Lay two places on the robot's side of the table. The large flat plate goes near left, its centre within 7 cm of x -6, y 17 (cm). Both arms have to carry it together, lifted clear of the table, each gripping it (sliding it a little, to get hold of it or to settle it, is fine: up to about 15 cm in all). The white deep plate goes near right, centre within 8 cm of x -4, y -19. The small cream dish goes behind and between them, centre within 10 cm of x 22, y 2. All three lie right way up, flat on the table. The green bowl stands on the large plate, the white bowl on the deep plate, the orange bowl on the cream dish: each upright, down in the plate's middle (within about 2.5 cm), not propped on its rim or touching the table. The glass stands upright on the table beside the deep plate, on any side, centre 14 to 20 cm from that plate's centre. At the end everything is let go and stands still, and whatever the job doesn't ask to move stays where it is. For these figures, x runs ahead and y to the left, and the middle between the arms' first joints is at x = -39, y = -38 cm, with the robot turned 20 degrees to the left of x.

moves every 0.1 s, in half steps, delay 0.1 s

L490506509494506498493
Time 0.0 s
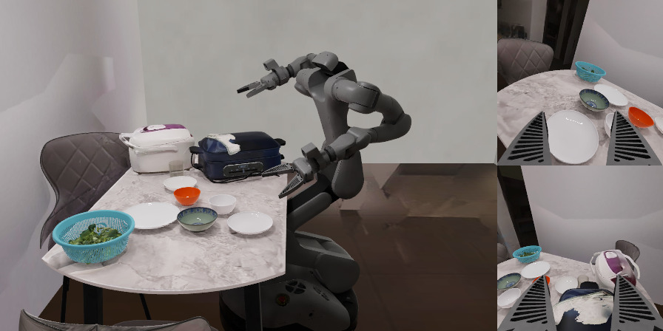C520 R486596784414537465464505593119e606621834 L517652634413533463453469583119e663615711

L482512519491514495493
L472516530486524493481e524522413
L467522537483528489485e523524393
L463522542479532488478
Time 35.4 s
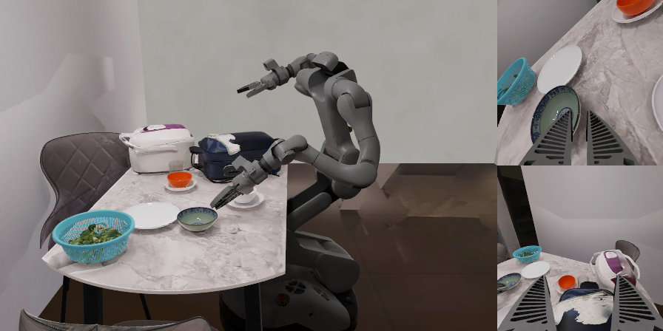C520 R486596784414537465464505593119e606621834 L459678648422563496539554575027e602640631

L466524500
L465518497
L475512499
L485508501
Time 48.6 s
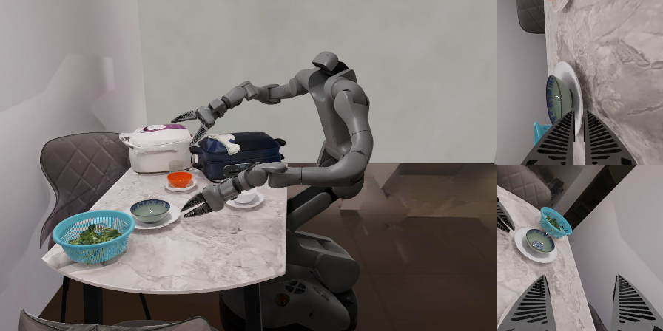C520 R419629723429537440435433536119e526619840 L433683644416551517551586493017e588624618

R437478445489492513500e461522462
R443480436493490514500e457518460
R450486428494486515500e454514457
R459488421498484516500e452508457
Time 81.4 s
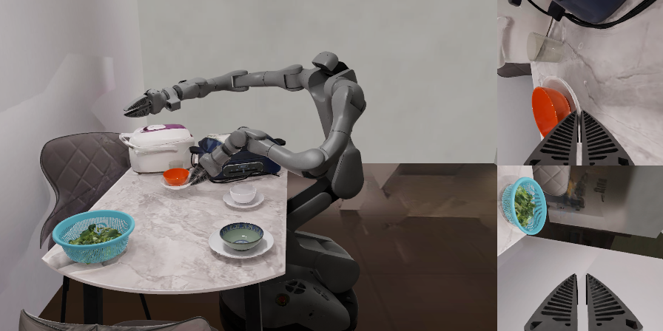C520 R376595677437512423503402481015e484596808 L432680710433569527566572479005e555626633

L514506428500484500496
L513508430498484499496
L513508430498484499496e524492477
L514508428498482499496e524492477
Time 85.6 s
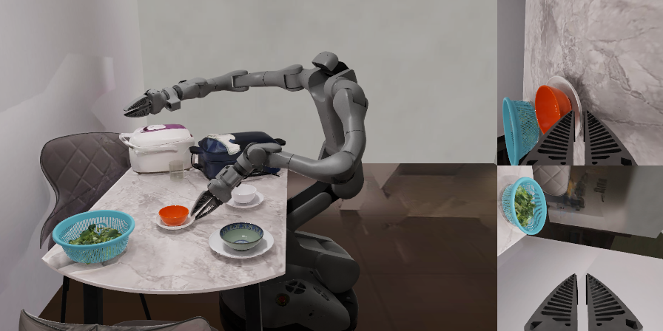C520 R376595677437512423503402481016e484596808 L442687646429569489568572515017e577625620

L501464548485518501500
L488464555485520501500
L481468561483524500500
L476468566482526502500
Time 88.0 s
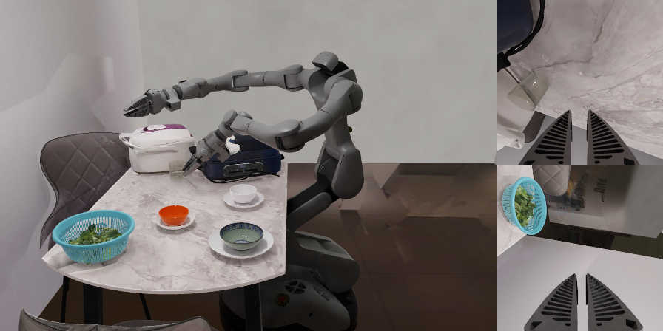C520 R376595677437512423503402481016e484596808 L426674722434574517509530405028e530596640

L470484568480528501500
L470484570482528502500
L480486542489516502500
L480486535490512503500
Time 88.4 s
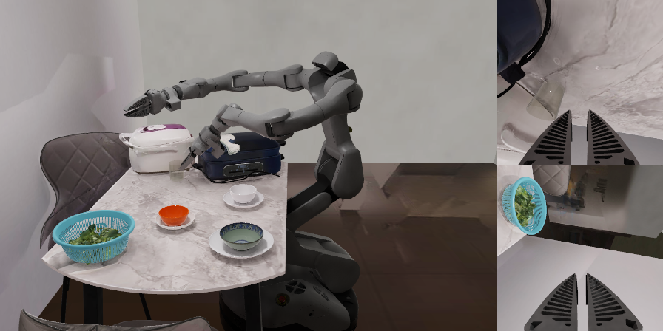C520 R376595677437512423503402481016e484596808 L421673734438576520491518402028e523588651

L482492538489514502500
L480490542489516502500
L486490527493510502500
L489492519495506502500
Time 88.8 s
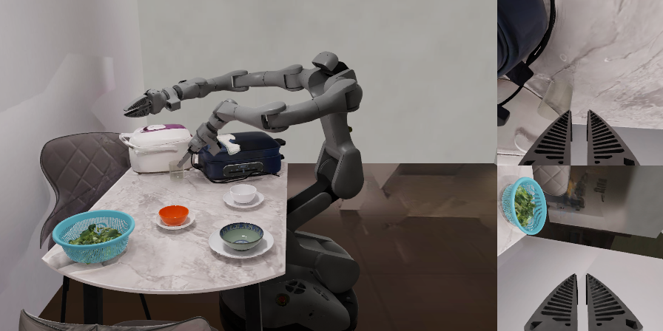C520 R376595677437512423503402481016e484596808 L419672740440577520482512402028e520583660

L489496519493506502500
L489496519494506500500
L489492517496506500500
L491494514
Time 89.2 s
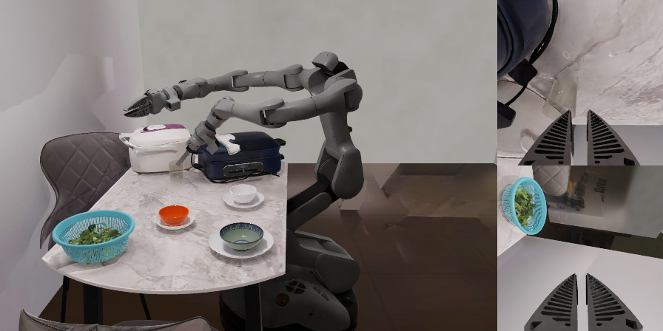C520 R376595677437512423503402481016e484596808 L417672744441578520479509403028e518581665

L492496510497504503500
L492496510
L492496510497504501500
L492496510496504500500
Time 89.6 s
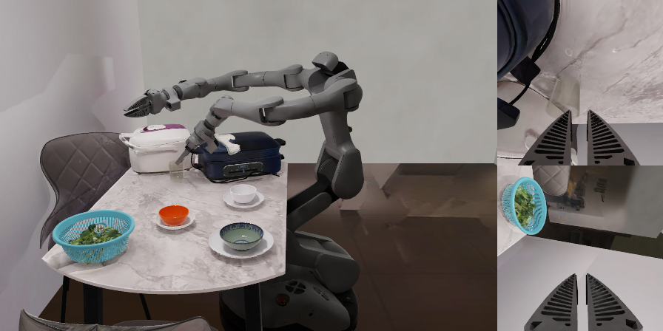C520 R376595677437512423503402481016e484596808 L416672746441578521476508403028e518580668

L494496504
L497494503
L496496499
L497496497
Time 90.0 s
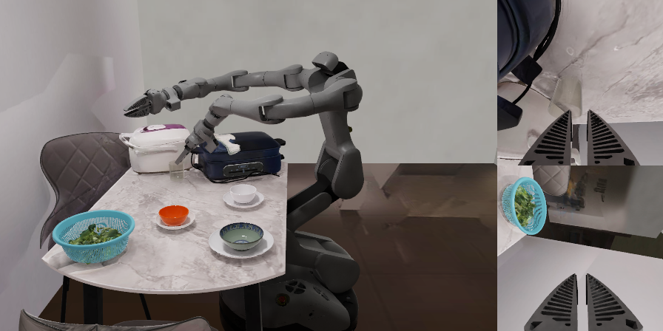C520 R376595677437512423503402481016e484596808 L416672747441578521475506403028e518579670

L497496497
L496496499
L497498497
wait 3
L491510501
L484522503
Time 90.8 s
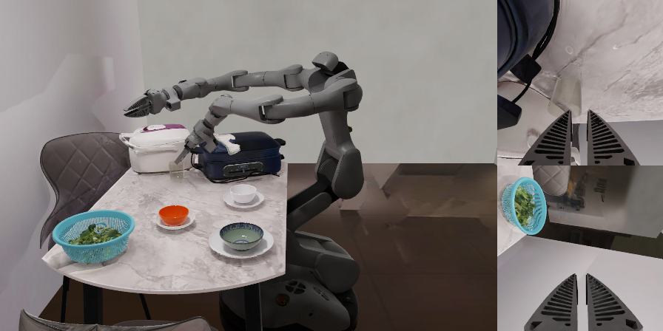C520 R376595677437512423503402481016e484596808 L415672747441578520475506403028e518579671

L478530509
L476534512
L475534514
L479534516
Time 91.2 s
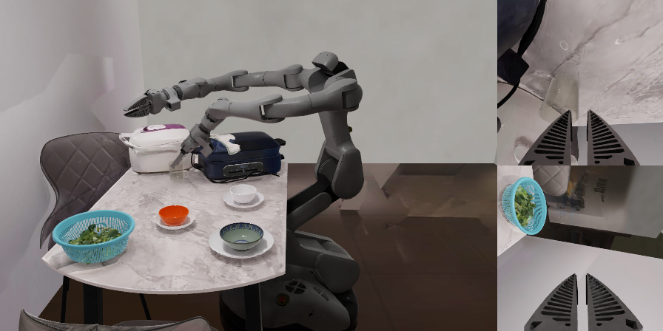C520 R376595677437512423503402481016e484596808 L410677747441578520475505403028e518580678

L487524512
L494516511
L497508507502500501471
L502504505502500501471
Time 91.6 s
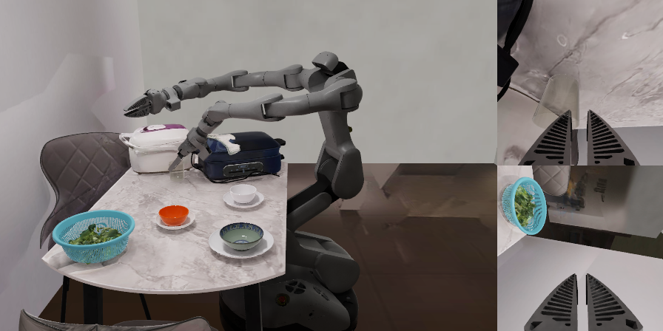C520 R376595677437512423503402481016e484596808 L407681749441578520475505403019e518580686

L501502503500500500489
L500502500501500498491
L502502501501500498491
L502502501500500500491
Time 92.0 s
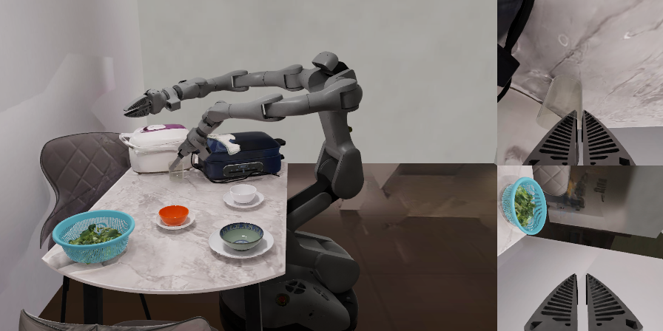C520 R376595677437512423503402481016e484596808 L407681749441578520475506403009e518581686

L503496499
L504490495
L507476488
L506464483
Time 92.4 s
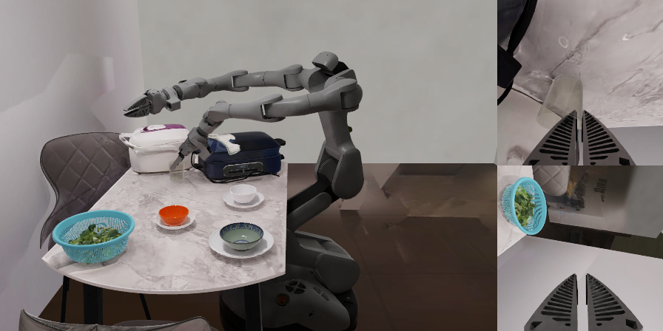C520 R376595677437512423503402481016e484596808 L408680749441578520474505403009e518580684

L504466482
L504472484
L501484492
L499492497
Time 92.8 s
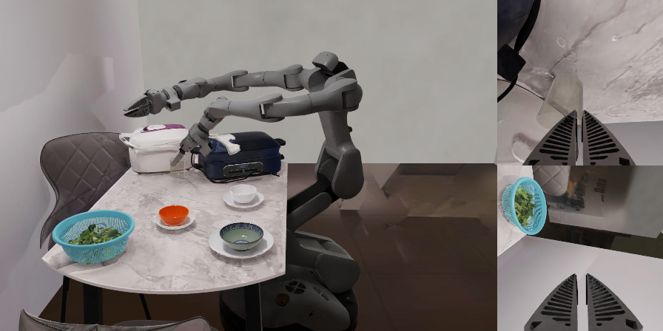C520 R376595677437512423503402481016e484596808 L410675746441578520475505403009e517579677

hold
hold
hold
hold
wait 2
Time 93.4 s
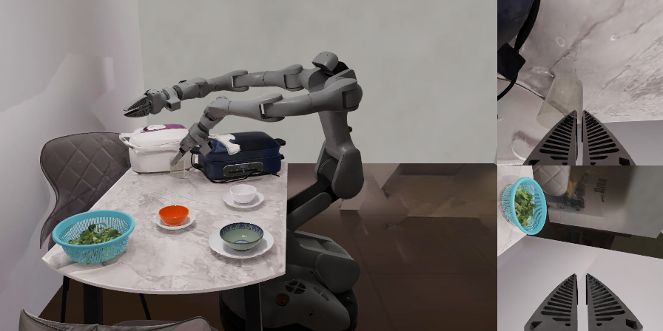C520 R376595677437512423503402481016e484596808 L409675745441578520475506403009e518578675

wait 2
L509498488500504500492
L515498476500508500492
L525498456500514500492
L530498443500520500492
L534500432498524499492
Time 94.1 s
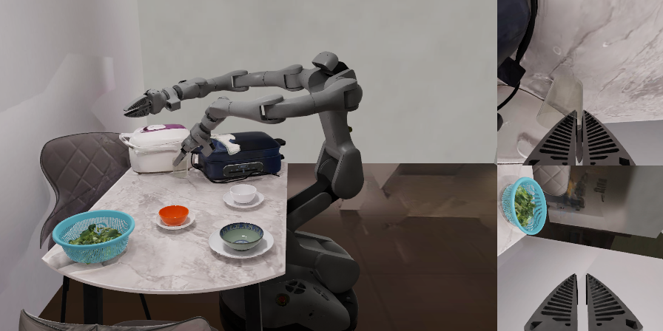C520 R376595677437512423503402481016e484596808 L414674741443578526467507406009e518577666

L533498429498524499492
L535496430499526502492
L534498432499528502492
L537500430500530500492
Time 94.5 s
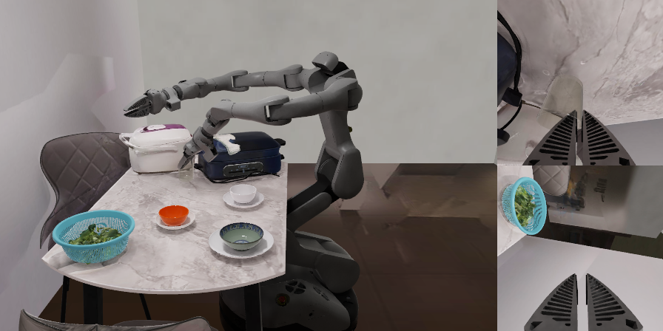C520 R376595677437512423503402481016e484596808 L422674729449578536449507414009e522574649

L536498432500530500492
L536498432497528501492
L534496438499528502492
L533498440501530503492
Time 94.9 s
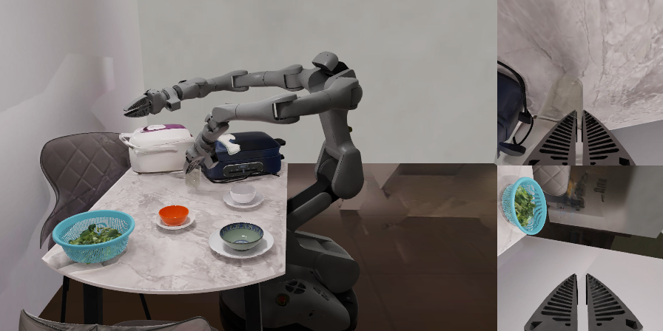C520 R376595677437512423503402481016e484596808 L430675716458578546432506427009e528570638

L534500438501528503492
L534502442499526502492
L532502450500522500492
L518500464502514501492
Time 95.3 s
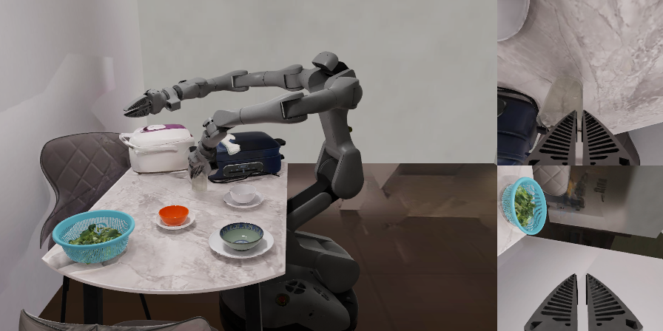C520 R376595677437512423503402481016e484596808 L438676705469578554418506443009e533568631

L513504471501510503492
L516508474499510502492
L515510476500510500492
L510506480500508500492
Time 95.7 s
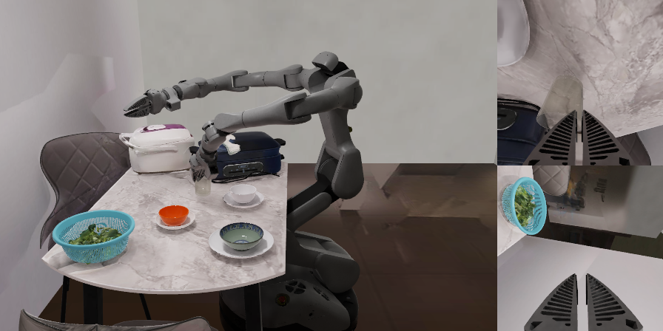C520 R376595677437512423503402481016e484596808 L442677699473578556414506450009e535568629

L506506485
L505510491499502502492e505514491
L504512495e505516493
L510518497501504498492
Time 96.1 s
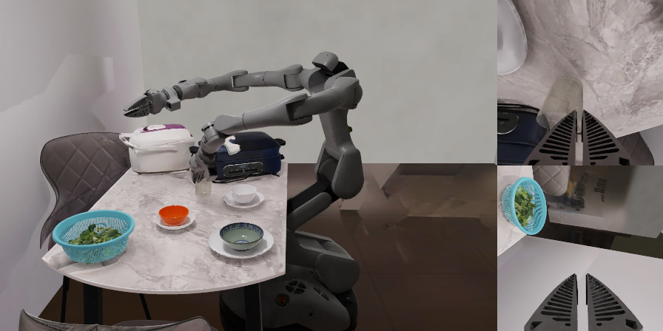C520 R376595677437512423503402481016e484596808 L442678697474578557412505452009e535569628

L508516495
L503514497
L504512500
L504510500500502500514
